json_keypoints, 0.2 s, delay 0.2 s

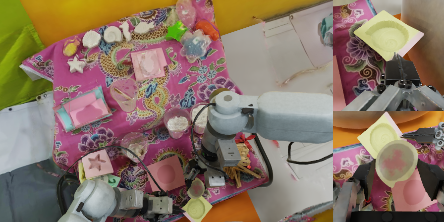R 279 -70 100, -32 32 -89, 24 94 25, 52. L 239 -17 27, -29 -71 -64, -92 38 -1, 0. Camera 136 75 1062, 38 -14 -91, -35 -94 0
{"right": {"points": [316.5, -108.8, 207.3, 269.9, -103.6, 91.2, 287.2, -36.6, 109.3]}, "left": {"points": [273.3, 68.3, 104.2, 229.3, -13.3, 27.4, 247.7, -21.0, 27.5]}}

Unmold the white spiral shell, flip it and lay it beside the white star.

{"right": {"points": [326.5, -105.5, 265.1, 317.4, -67.4, 147.7, 312.5, -16.6, 180.1]}, "left": {"points": [284.9, 105.0, 165.1, 240.9, 23.9, 87.8, 259.4, 16.2, 87.8]}}
